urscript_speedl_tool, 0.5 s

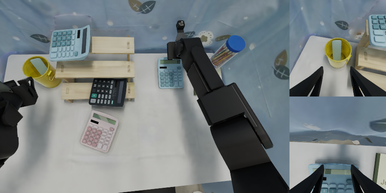R 181 579 374, -3 90 43, 99 -1 11, 48. L -351 469 172, -20 57 79, 97 -1 25, 49. Camera 663, 8 96 27, 100 -8 0

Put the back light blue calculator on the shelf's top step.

speedl(in_tool([0.003, 0.002, 0.004, -0.01, 0.02, 0.02]), a=5) # right
rq_move(130) # right
speedl(in_tool([0.000, 0.000, 0.000, 0.00, 0.00, 0.00]), a=5) # left
rq_move(127) # left
